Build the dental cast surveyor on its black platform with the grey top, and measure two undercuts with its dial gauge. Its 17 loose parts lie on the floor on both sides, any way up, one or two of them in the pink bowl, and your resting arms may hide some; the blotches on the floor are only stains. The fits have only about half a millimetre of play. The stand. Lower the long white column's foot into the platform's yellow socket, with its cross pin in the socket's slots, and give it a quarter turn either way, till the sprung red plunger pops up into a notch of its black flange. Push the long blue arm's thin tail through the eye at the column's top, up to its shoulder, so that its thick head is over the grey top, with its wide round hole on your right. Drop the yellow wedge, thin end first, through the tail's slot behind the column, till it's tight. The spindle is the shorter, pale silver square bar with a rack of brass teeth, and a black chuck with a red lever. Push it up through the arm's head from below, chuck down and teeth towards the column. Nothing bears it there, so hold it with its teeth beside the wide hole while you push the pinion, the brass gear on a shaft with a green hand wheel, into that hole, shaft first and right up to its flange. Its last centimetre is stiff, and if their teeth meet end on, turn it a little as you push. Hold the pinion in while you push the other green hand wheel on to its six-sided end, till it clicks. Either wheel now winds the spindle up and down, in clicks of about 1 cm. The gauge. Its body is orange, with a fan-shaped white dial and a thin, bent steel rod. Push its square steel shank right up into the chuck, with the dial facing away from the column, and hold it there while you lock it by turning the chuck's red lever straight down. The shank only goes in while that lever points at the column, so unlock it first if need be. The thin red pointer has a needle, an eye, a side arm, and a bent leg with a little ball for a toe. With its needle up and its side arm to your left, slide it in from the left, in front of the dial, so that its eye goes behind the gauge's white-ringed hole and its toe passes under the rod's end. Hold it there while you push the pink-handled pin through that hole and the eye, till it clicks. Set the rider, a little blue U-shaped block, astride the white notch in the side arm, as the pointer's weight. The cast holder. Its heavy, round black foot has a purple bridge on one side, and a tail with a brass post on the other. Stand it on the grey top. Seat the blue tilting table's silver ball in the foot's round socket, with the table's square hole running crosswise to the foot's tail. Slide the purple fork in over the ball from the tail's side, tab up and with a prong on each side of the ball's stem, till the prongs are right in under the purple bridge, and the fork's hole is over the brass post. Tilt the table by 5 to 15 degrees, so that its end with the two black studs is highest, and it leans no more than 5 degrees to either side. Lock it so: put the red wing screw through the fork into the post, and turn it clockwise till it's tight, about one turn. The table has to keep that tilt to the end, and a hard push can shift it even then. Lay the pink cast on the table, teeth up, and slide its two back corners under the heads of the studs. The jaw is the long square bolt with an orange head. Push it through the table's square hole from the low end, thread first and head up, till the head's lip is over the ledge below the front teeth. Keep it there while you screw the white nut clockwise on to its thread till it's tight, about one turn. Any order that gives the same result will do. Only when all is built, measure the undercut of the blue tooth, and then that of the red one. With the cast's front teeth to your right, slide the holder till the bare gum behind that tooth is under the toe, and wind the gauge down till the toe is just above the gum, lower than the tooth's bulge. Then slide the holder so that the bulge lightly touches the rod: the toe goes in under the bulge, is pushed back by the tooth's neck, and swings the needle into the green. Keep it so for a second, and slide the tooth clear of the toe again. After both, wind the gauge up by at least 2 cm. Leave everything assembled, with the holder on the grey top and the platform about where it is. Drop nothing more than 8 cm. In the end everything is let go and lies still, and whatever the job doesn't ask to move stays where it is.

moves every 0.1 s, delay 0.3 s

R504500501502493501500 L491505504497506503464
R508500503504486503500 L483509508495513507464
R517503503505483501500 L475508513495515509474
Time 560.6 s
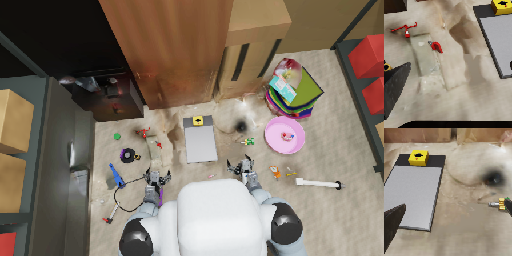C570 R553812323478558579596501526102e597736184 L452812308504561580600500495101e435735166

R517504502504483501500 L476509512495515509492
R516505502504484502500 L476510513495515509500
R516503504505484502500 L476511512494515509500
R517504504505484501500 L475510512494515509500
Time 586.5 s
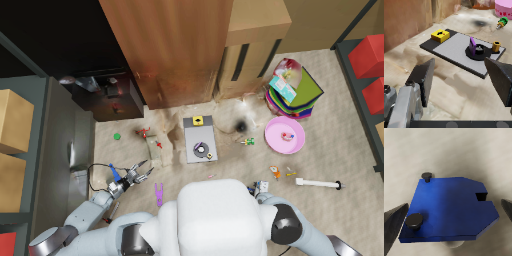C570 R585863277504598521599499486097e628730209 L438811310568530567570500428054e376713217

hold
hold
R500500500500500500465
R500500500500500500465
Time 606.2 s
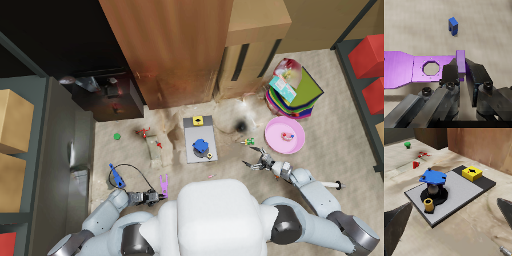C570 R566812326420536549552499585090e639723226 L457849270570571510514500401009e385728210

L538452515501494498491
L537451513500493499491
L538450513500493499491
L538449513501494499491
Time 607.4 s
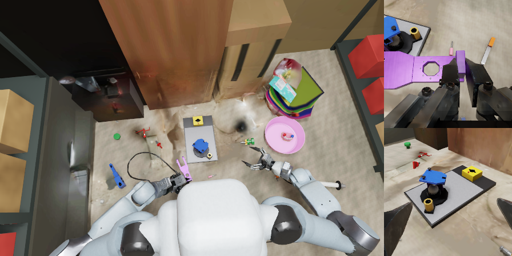C570 R566812326420536549552499585090e639723226 L495801289563572529543498410009e385727208

L532477511501495501491e477485609
L531481509500495502491e497494597
L521487506e504498562
L524494507502499500491
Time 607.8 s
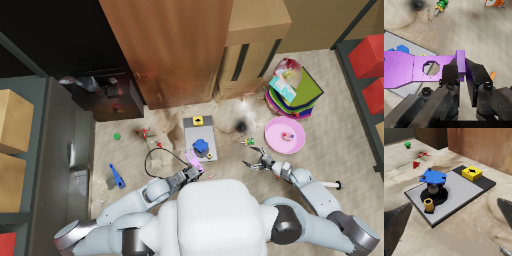C570 R566812326420536549552499585090e639723226 L510786297560571537555497417009e385734226

L528503512500494500491
L535505512499493500491e537530541
L528515511500495500491
L522526509500496500491
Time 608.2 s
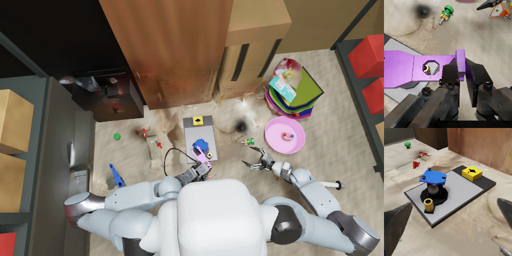C570 R566812326420536549552499585090e639723226 L520783301556571542561498421009e388736251

L517534508499495501491
L512523503499497500491e512503518
L509524503499498500491e509497522
L511528507501497501491
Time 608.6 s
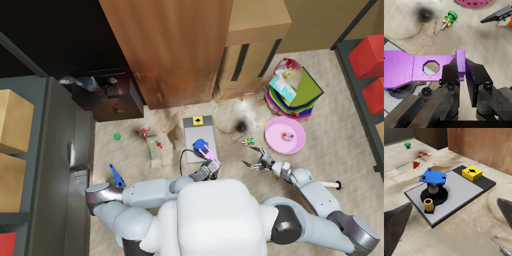C570 R566812326420536549552499585090e639723226 L531789306553571546567498426009e400746261

L514534507500496501491
L510524502e513504512
L509524503499498500491e513502514
L512528507500497500491
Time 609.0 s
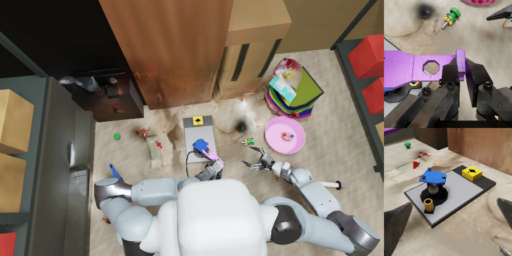C570 R566812326420536549552499585090e639723226 L537799309551571548570498429009e406748267

L514534507500496501491
L509524503
L507525502499498501491
L510530504499497500491e516508501
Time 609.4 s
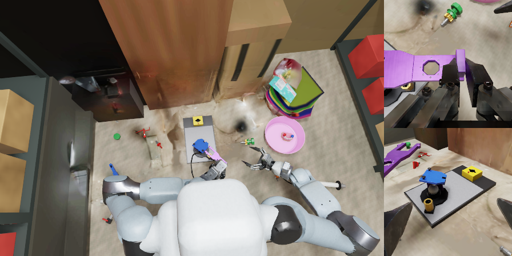C570 R566812326420536549552499585090e639723226 L542810311549571550573498432009e413751270

L513537503
L506524501
L500525500500499501491
L502531500
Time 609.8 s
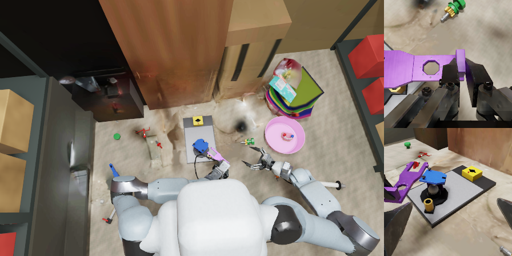C570 R566812326420536549552499585090e639723226 L546820313547572552576497435009e419755270

L501539497
L496536501e506508489
L494532502e503507489
L493527503
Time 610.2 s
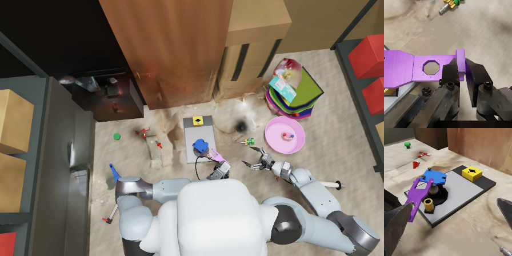C570 R566812326420536549552499585090e639723226 L548832314547571552576498435009e423758270

L496518503
L494511504
L493507504
L492506505
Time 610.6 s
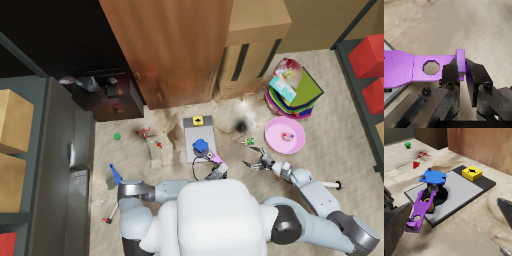C570 R566812326420536549552499585090e639723226 L546843315546572552576498435009e425760267

L494505506
L495504505
L495503505
L494503506
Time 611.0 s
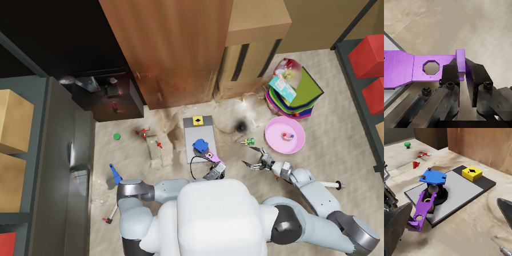C570 R566812326420536549552499585090e639723226 L543846317546572552576498435009e424759267

L495503506
L496502504
L498500502
hold
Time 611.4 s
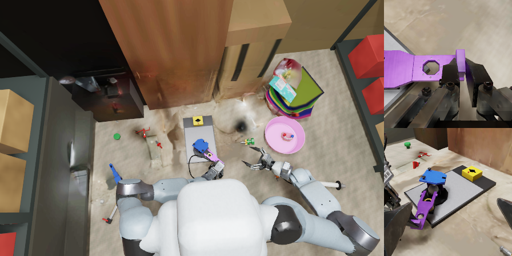C570 R566812326420536549552499585090e639723226 L542848318546572552576498435009e424759267

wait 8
L493499505
L487499509500500499491
L488499509
L492500506
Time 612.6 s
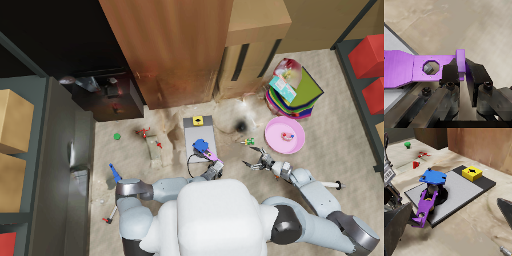C570 R566812326420536549552499585090e639723226 L540848319546572552576498435009e423758268

L495500505
L492501507
L492501507
L493502506
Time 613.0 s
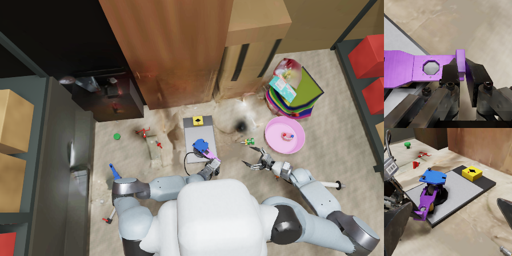C570 R566812326420536549552499585090e639723226 L537848322547571552576497435009e420757268

L493502505
L493502505
L493502505
L495501504
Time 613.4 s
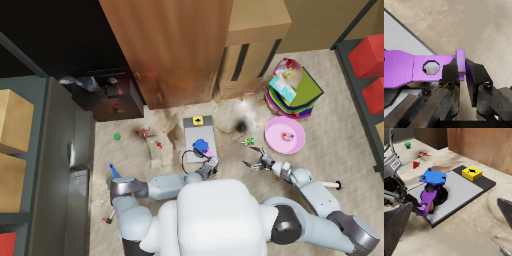C570 R566812326420536549552499585090e639723226 L534848324547571552576497435009e418755269

L497501502
hold
hold
hold
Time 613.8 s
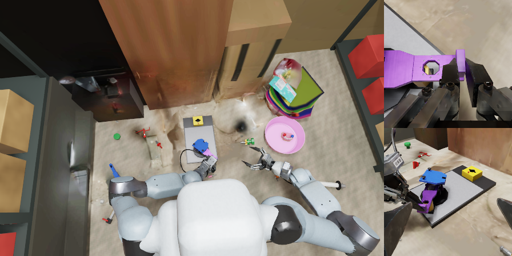C570 R566812326420536549552499585090e639723226 L532848326547571552576497435009e417755269

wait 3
L497501502
L495500504
L493500506
L494500506
L495500505
L495500505
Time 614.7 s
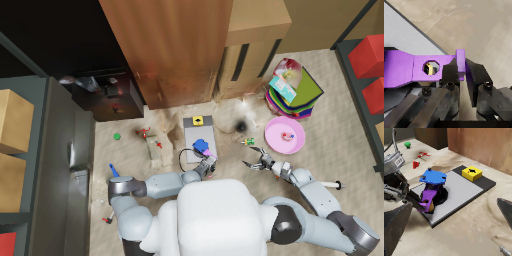C570 R566812326420536549552499585090e639723226 L531848327547572552576497435009e416754269

L497500503
L498500502
hold
hold
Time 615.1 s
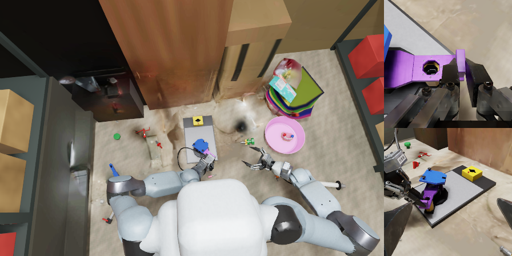C570 R566812326420536549552499585090e639723226 L529848328547572552576497435009e415753270

R491504504501493494512 L500500500500500500514
R481508507501487489511 L500500500500500500509
R476504512501486489508 L500500500500500500506
R476504511501486489500
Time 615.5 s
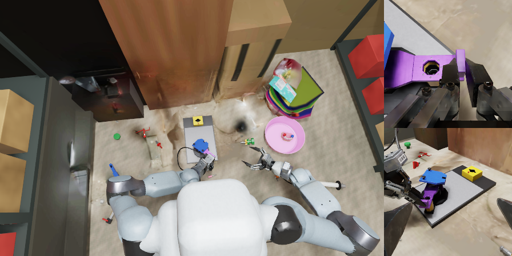C570 R566813325420537547551498586092e639723227 L529848329547572552576497435009e415753270

R476505511501485489500 L495493495
R476505512501485488500 L490485489
R478504512501488490500 L486477486
R479503509501489492500 L485471486501501499500
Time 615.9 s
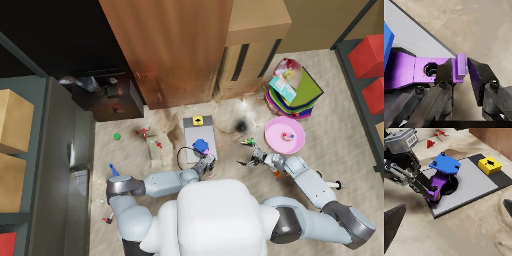C570 R557817328420551531531491595101e639726235 L528848328547572552576497435017e414753269

R484504507501490493500 L486472487
R484503508501491493500 L487470491501501498500
R484504507500491493500 L488467494502501498500e478486486
R483503507500491493500 L486465497503501498500e478485485
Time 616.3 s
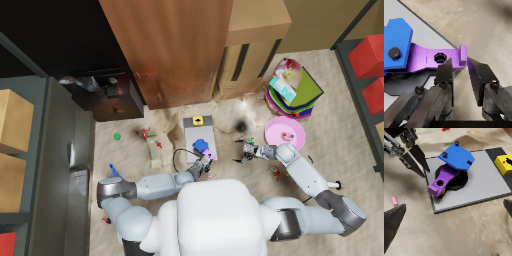C570 R550820332424563518512487598101e637731245 L522839324547571552576497435017e406748266

R490501506501494496500 L493478496
R490501506501494496500 L493479495
R489506505500492493500 L489472495501500499500
R483504507500491493500 L485465498502500498500
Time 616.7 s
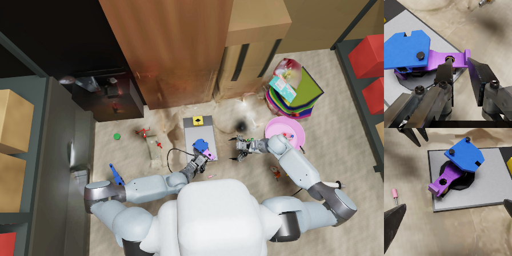C570 R544822334429570509499487599101e633736252 L516827323549568554576498435017e397742262

R490502506500494496500 L492477498
R490503506501494495500 L492477498502501498500
R490507505500492492500 L488472496
R483504506500491493500 L483466497502501498500
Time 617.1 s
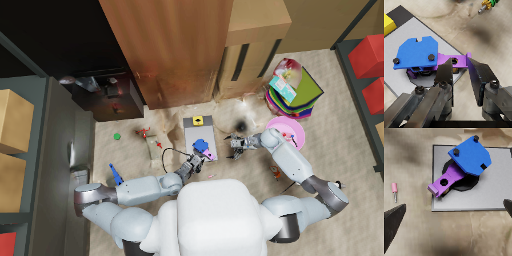C570 R539823336435576501487487598101e629740260 L511817321550567555576497435017e390736259

R490502506501495496500 L493476498e489488486
R491503506500495496500 L490479498502500499500e489488484
R490506505500492493500 L485475495502500498500
R484504508500490492500 L480470495503501498500
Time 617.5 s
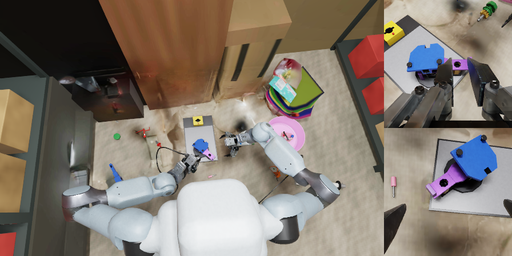C570 R535825337442581495476488596101e624743267 L505806321552564556575497434017e384728255

R490503505500494495500 L489480497
R490503506501495496500 L487480497502500498500
R491507505500492493500 L481476496503501497500
R484505506500490492500e482496532 L474474496503501498500
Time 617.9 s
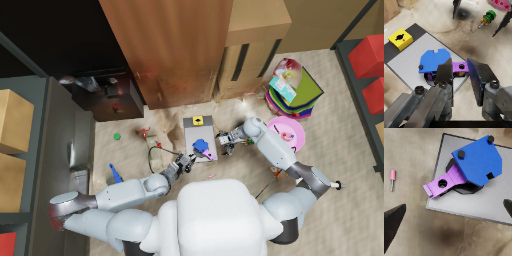C570 R529827340450586489464491593101e617745277 L498796320554561558575498433017e377718247

R491502506500495495500e492492524 L485483498
R494504506500494494500 L484484497503500499500
R492507506500492492500 L478481495504501497500
R483505506501491493500 L469482494503501497500
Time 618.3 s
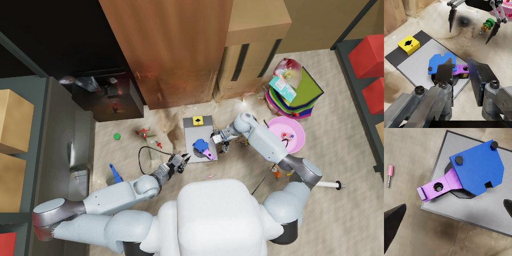C570 R525829341459590485455494589101e612746285 L491789318556558559574498433017e373708241

R491503505500495496500e490490522 L481490496
R493504505500494495500e489487525 L479496497502500499500
R495507508501492491500 L473497494504501497500
R486506507500490491500 L460503493504500498500
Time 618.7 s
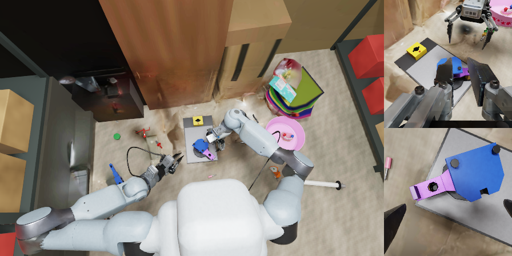C570 R520830343468593481445498584101e605745293 L482782317559553561573498432017e371696233

R491503504500494495500 L475505494
R494504506500495495500e486486521 L476511495501500499500
R493507507500493493500e479483527 L474513494503501497500
R487505510501490491500 L461521494503500499500
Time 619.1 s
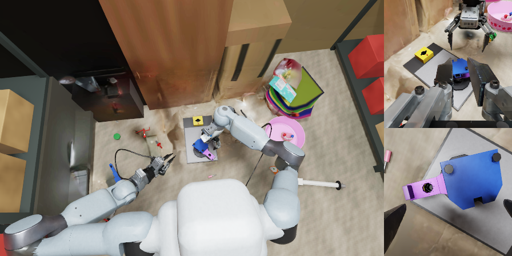C570 R516832345479596479436504577101e596741303 L471779316561547564572499431017e370688228

R493503506501494494500 L475515495
R494504505501495495500 L479520495500500500500
R494507507500493493500e472485520 L479523494502501497500
R485506506500490492500e461481524 L471532494502500498500
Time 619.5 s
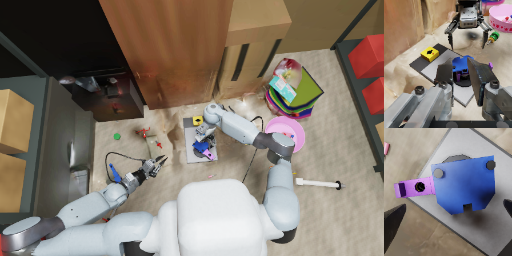C570 R511834347490597477429509570101e587737311 L461783314564541565572500430017e370686226

R495503509501494493500 L480524495
R503502505500499497500 L483524495500500500500
R506502503 L482526495502501498500
R503500501e502488507 L477533494
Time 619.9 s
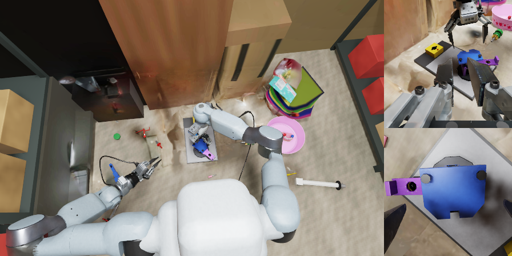C570 R507836348501597477423515563101e577733317 L452791313565537566571500430017e370690228

R503500501e501485509 L483525495500500500500
R506500505 L487519496e502516498
R505501503 L488518496501501499500e504520488
R503501502 L487517497
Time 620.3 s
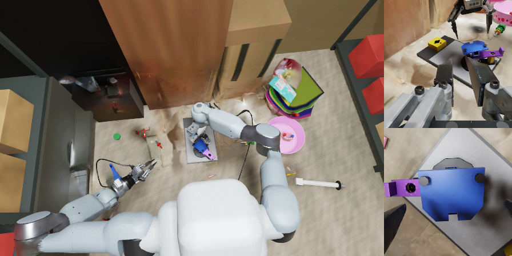C570 R506836348501597476423516562101e574731319 L446800312566534567571500429017e371696230

R502500502e501489506 L487515498
R502500501e500487507 L491511498500499500500
R505500504 L493509498e505514486
R502500502 L494508497501500499500
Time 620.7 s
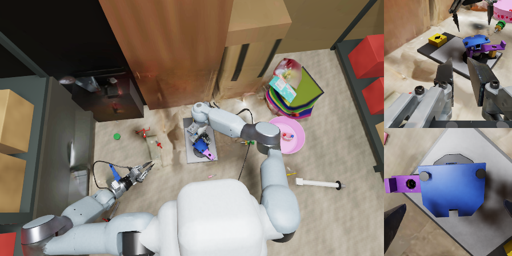C570 R507836348502597476423517562101e574729320 L442806311568532566570500428017e372704227

L494508498
L494508498
Re499491505 L495508498
Re499489506 L497506498
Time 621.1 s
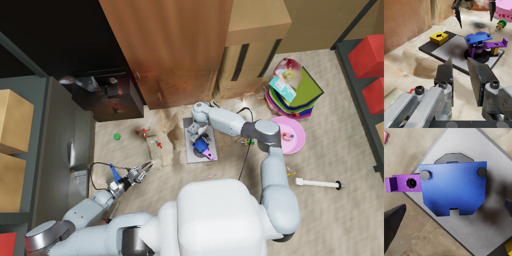C570 R508836349502597477424517562101e574726322 L439809311568531567570500428017e374708222

R503500503 L498503498
R502500501 Le502503494
L500501498e502503495
L500502498
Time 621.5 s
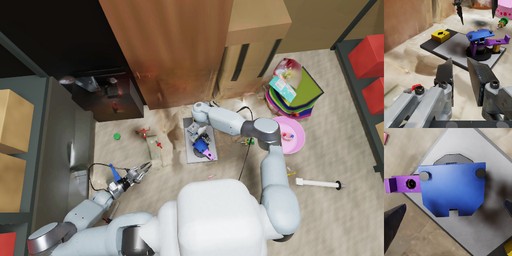C570 R507836349502597477424517562101e574723323 L438811311568530567570501429017e375711221

L501502498
L501502498
L501502498
L501502498
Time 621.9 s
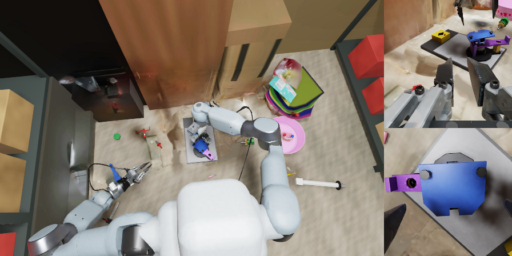C570 R508836349502597477424517562101e574723323 L438811311568530567570501429017e375712219

L501502498
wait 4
R501510499
R501518497499500500500
R502520494
R500516495
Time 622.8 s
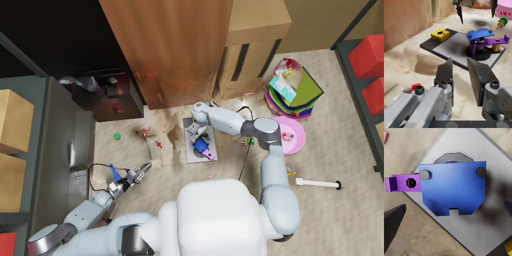C570 R508836349502597477424516562101e573724323 L438811310568531567570501428017e375712219

R500513496
R500511496
R500508496
R500507497
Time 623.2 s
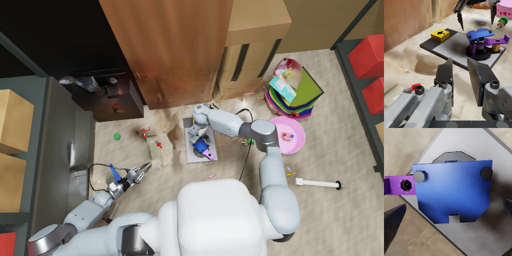C570 R508843348502597476424517563101e571726322 L438811310568531567570500428017e375712219

R499508497e493500501
R499509496e493500500
R501508498
R500505499
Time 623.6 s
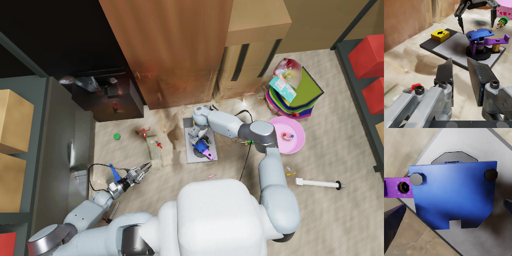C570 R508846347502597476424517563101e571728322 L438811310568531567570500428017e375712219

R499503498
R498502498
R499501499
R499501498
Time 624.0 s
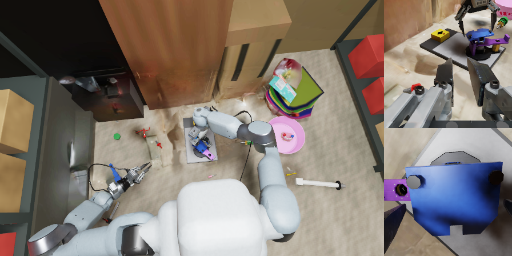C570 R509848347502597476424517563101e569728322 L438811310568531567570500428017e375712219

R499501498
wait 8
R500500500499499500472
R500500500499499500472
R501500501500500500479
R501501501500501500488
R501500501500501500488
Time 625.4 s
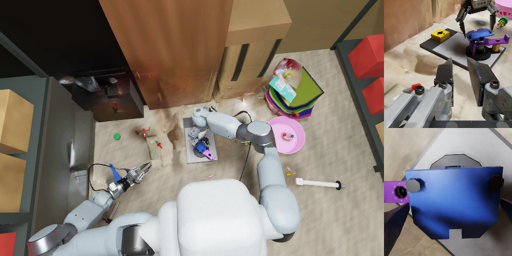C570 R508848346502597476423517561090e569728321 L438811310568531567570500428017e375712219

R501500501500501500488
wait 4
R502501500502500502490
R502501499505500505490
R502500498506500506490
R502501497506500506490
R503501497506500506490
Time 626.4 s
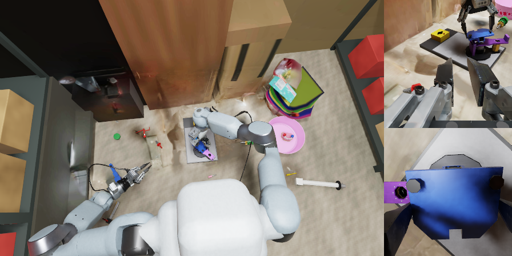C570 R508848346500597477423515562086e571728321 L438811310568531567570500428017e375712219

R503501497506500506490
R502501497503500503490
R501501498
hold
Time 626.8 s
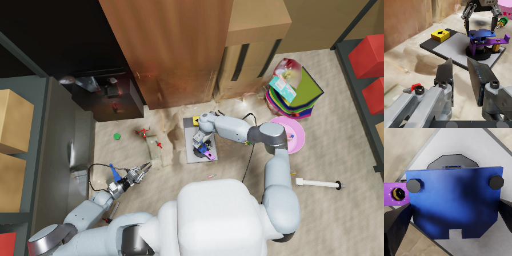C570 R509848346491599485423503563086e581727320 L438811310568531567570500428017e375712219

hold
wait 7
R501501499500500500516 L501506504501503507506
R501501499500500500516 L502511508501506515506
R500500499500500500513 L502508513501507517505
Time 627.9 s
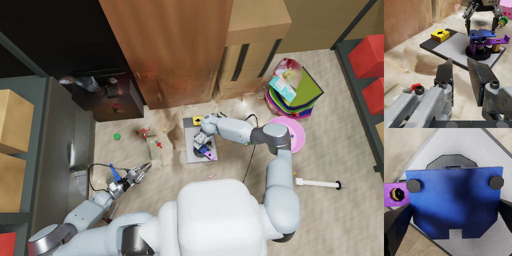C570 R509848345490599487423500563086e584727319 L438811310568531567570500428017e375711220

R499498502 L503506514502508517500
R500488504 L504507513502508516500e500500501
R501478505 L504507514501507516500e501502500
R505468506500503503500 L504508513501507516500
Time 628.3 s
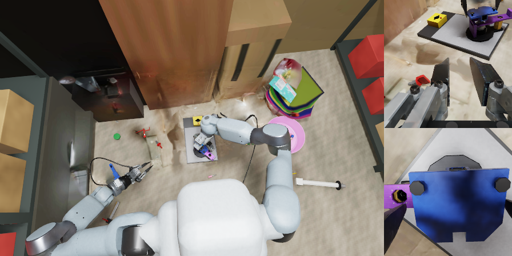C570 R510849344490599487423501564101e585727319 L439817312565547559560516422023e374710221

R508463505500506506500 L505507512502507515500
R507474504501505505500 L503502510502504509500
R508483500500507508500 L504503509501505510500
R512486494499511512500 L503509510501507515500
